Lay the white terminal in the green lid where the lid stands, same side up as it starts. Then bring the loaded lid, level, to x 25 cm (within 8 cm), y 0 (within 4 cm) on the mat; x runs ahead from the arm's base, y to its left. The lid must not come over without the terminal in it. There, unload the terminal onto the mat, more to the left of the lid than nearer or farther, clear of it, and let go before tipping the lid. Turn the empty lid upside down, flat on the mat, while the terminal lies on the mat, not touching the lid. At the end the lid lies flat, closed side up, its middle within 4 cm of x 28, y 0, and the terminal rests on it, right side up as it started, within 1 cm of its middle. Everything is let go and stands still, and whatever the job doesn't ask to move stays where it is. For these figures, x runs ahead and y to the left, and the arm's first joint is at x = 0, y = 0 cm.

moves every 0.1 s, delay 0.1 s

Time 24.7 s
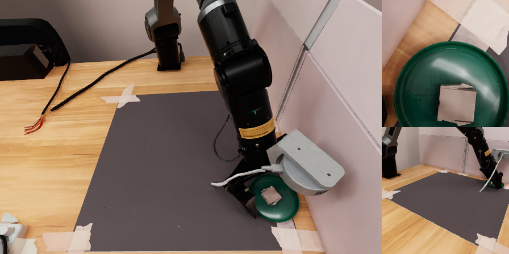C551 R531590280530586458418500442099

R502506497
R501504498
R501503498
R501503498
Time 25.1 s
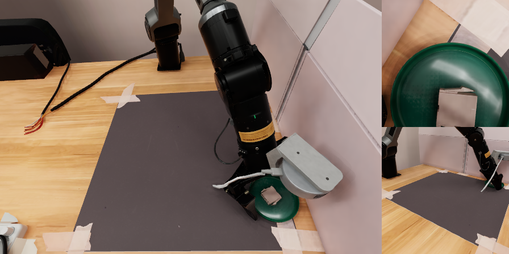C551 R531591279530586458418500442099

R501503498
R501503499
R501502499500500500475
R500502500500500500475
R500502501501500500486
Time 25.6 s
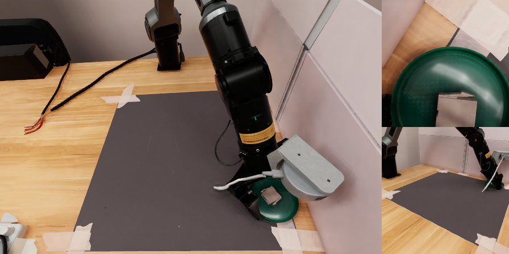C551 R531591279530585457418500442087

R500502501501500500489
R500501501501500500489
R500501501501500500489
R500501502
R500501502
R500501502
R500501502
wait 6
R498490503500501500490
R496480505500502500490
R486479515500505500490
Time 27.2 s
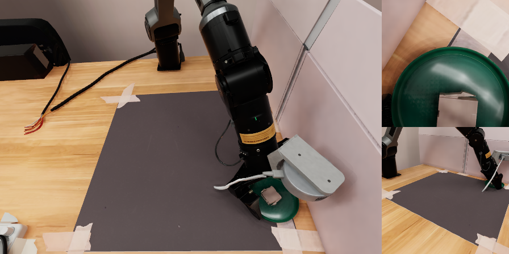C551 R531591279530586459418501443086

R477478522498507500490
R473482524497507500490
R471486524496508500490
R470489523495508500490
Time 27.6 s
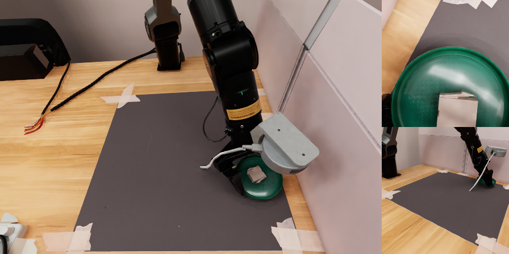C551 R525587289527588460414503449086

R470491524494508500490
R479491513494506500490
R479491513494506500490
R477491517494507499490
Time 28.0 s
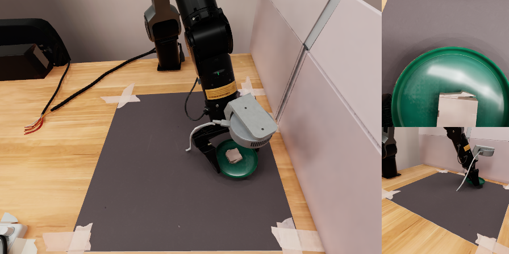C551 R516587298523588458410502456086

R472491523495508499490
R480492514495506499490
R479492514495506500490
R477492517494507500490
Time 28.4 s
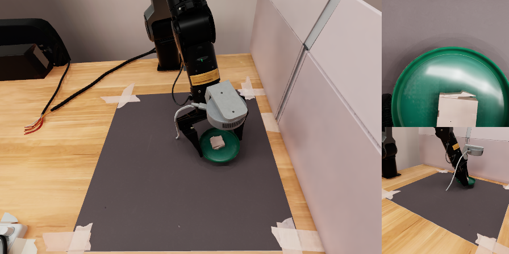C551 R508586307519588456407502463086

R472493523495508500490
R480493515495506500490
R480493515495505499490
R478493518495505499490
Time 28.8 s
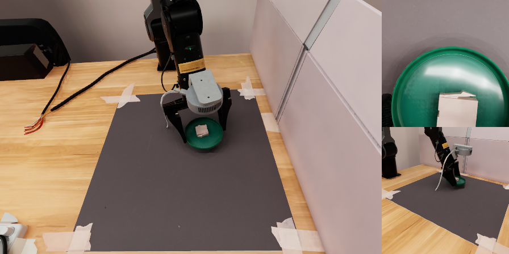C551 R500586315514588454404500471086

R473493524495505499490
R482494516495504499490
R482494516495505499490
R479494518495506499490
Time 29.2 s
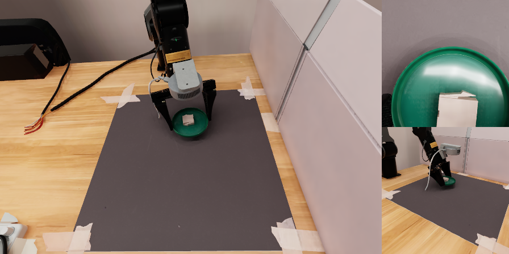C551 R493586323511587453403500477086

R473494524495508500490
R481495516496505500490
R481495517496506500490
R478495520496508500490
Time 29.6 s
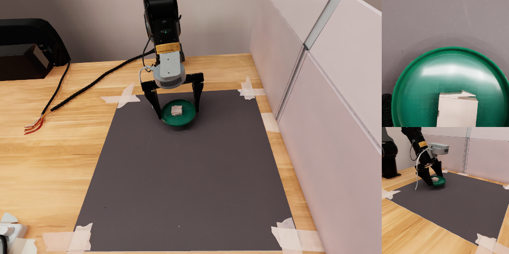C551 R485585331507587451401500485086

R474496525496509500490
R481498518497507500490
R484500515498506500490
R486501512497506500490
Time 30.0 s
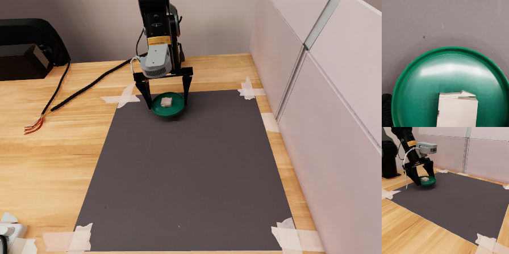C551 R478585339503586449400500495086

R485502512497506500490
R490501508497504500490
R494503502497503500490
R497504498496502500490
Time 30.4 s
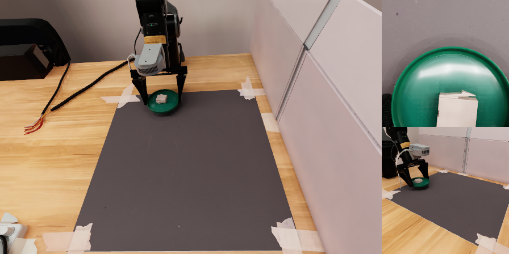C551 R474587344500587450400500501086

R497505497496501501490
R497506497496501501490
R498505496497500501490
R499505495497500501490
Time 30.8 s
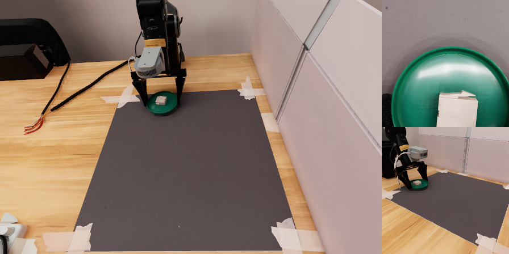C551 R473590345499586450400500503086

R500505495497499501490
R500505495496499501490
R500502496496500501490
R500501498
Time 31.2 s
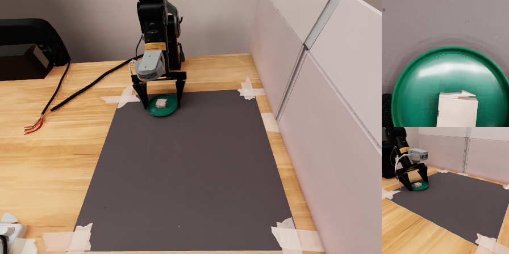C551 R473591344499585448400500503086

hold
hold
hold
hold
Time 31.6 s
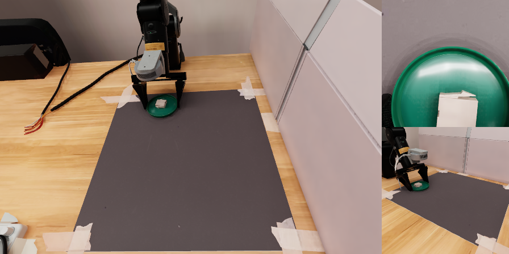C551 R473591344498585447400500504086

hold
hold
hold
hold
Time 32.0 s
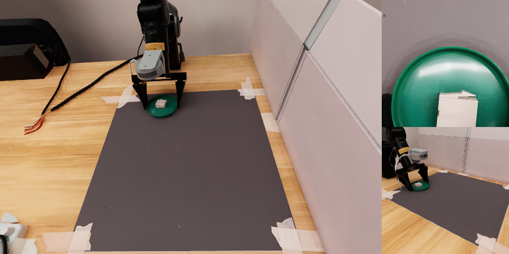C551 R473591343498584446400500504086

hold
R500500500501500500515
R500500500501500500515
R500500500500500500511
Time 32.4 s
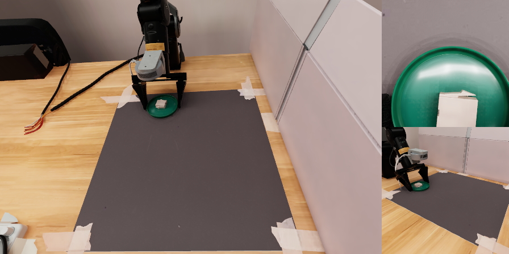C551 R473591343498584446400500504094

hold
hold
hold
R500497501504499500500
R500493501508500500500
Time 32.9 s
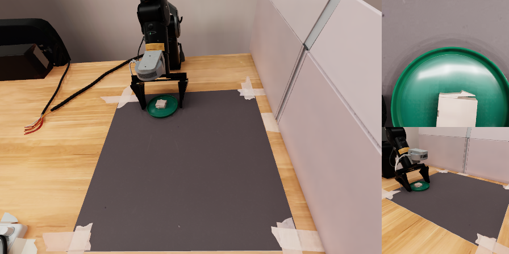C551 R473591343498584446400500504099

R500488502514500500500
R498483502518501500500
R496484501519502501460
R496487500520501500460
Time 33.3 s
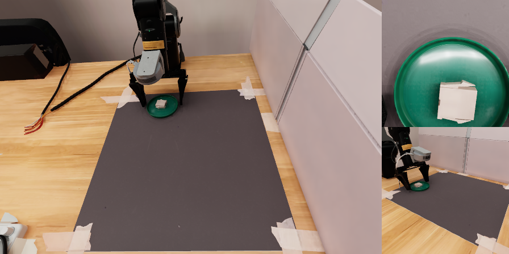C551 R473589345499593462400500503093

R497492501520501500463
R497494502520501499483
R497494502516502499494
R497495501512502500500
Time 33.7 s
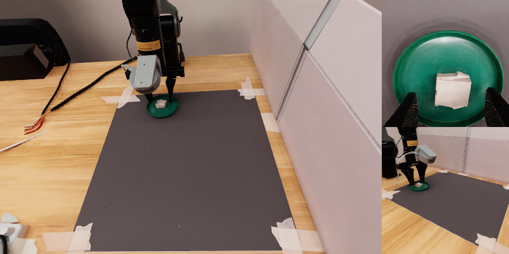C551 R473587346499599485400499503049

R498495499506501500500
R498496497
R499496496
R499496495
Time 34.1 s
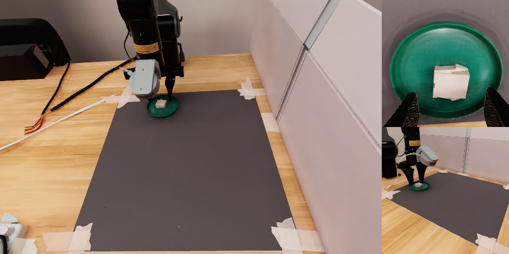C551 R472587347499600494400500504049

R498496495
R498496495
R499497496
R499498497
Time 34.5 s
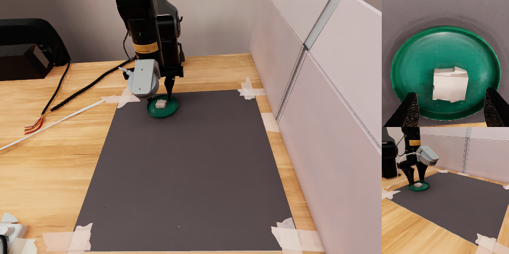C551 R472586346499600493400500504049

R500499498
hold
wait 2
R500502500500504500500
R500504500500507500500
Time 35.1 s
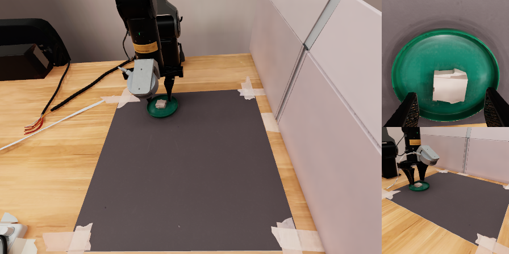C551 R472586346499600493400500505049

R500506500500510500500
R501509500500512500500
R500513500500509500500
R500517501501505501500
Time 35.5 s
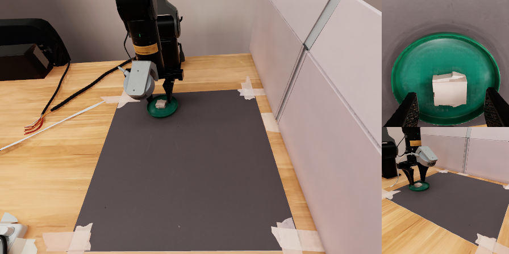C551 R472587345499600493401500517049

R500513501
R500508502
R500505502
R500504502
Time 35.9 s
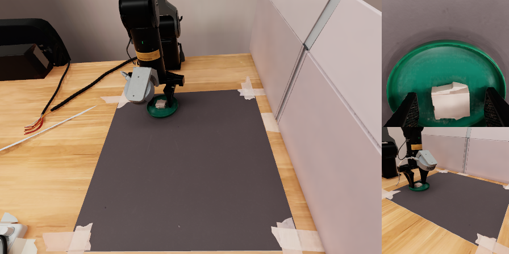C551 R472590345498600493402500521049

R500504502
R500504503
R500503502500498500463
R500502501500499500463
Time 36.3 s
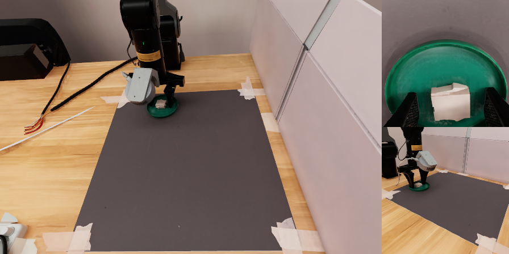C551 R472590346498600493402499520042

R500501501500499500477
R500501501500500500488
R500501501500500500488
R500501501500500500488
R502491500
R505481499
R514479497500493500490
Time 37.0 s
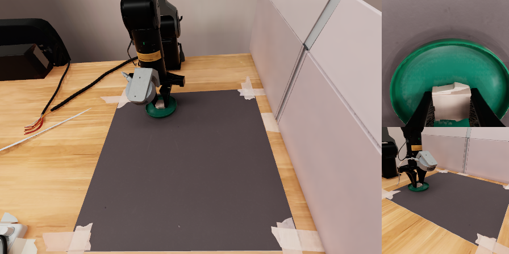C551 R473590346498600493402499519025

R521481492500488500490
R529487488499482500490
R533491486499479500490
R535494486500477500490
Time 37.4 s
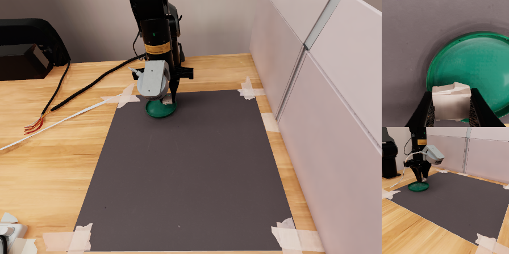C551 R480586344499600493400499505025

R536496486500477500490
R537496486500477500490
R535497487500478499490
R525497490500485499490
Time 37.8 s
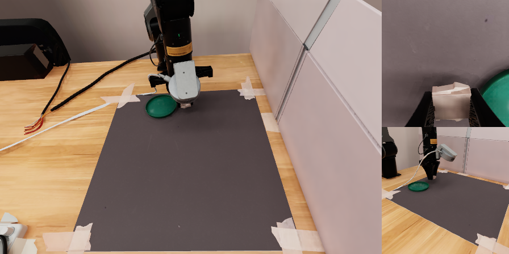C551 R491586339500600493402499479025

R520498492500487499490
R519499493500487499490
R515498494500490499490
R512502495500495499490
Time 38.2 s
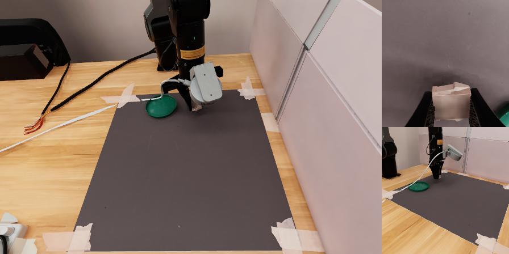C551 R497586337501600494407499463025

R510505496
R510506495
R509505494
R508504495
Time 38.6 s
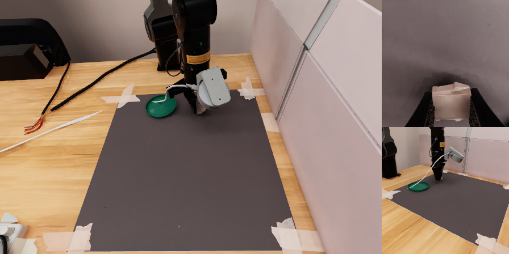C551 R499589337501600495409499459025

R506504495
R505505496
R504506497
R503504499
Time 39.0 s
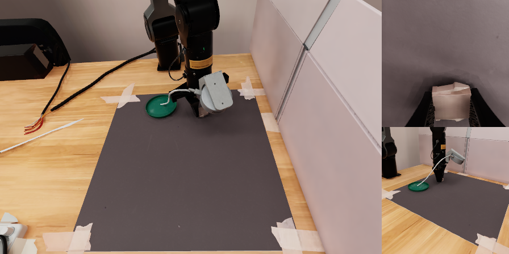C551 R500591336501600494409499459025

R503501499
R502500499
R502500499
R502500499
R502500499
R503500499
R502500499
R502500499500501499524
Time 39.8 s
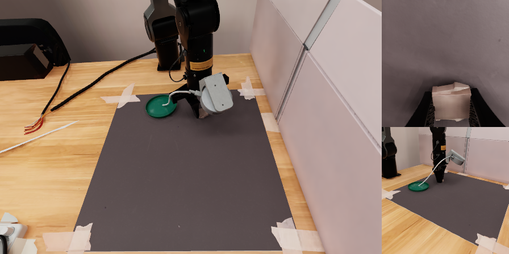C551 R500592336501600494409499459025

R502500499500501499524
R502500500500501499516
R502500500
hold
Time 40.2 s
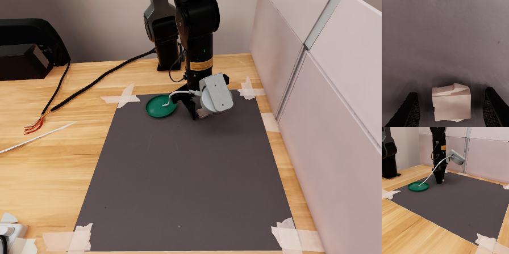C551 R500592336501600494409499459048

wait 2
R501490501503501501500
R500479501506501502500
R488476505510506504500
R475477509513510505500
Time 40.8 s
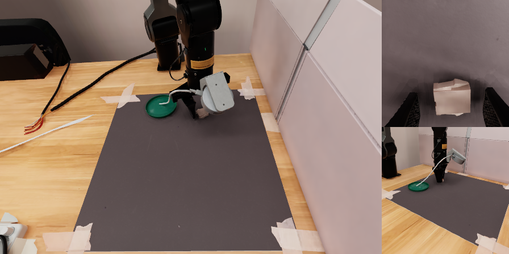C551 R500589336500600498409499459048

R464484513514514505540
R459489514514517504540
R471492509509512502538
R474494508508512501519
